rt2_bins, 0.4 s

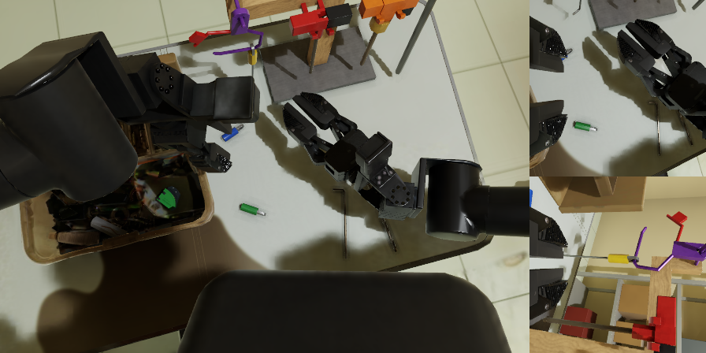R 434 -98 95, 88 46 -14, 47 -88 6, 12. L 368 39 165, -3 -35 -93, -96 28 -8, 33. Camera 156 24 780, 23 -5 -97, -23 -97 0

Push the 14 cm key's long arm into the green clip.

0 128 128 128 128 128 128 218 115 126 113 139 127 122 152
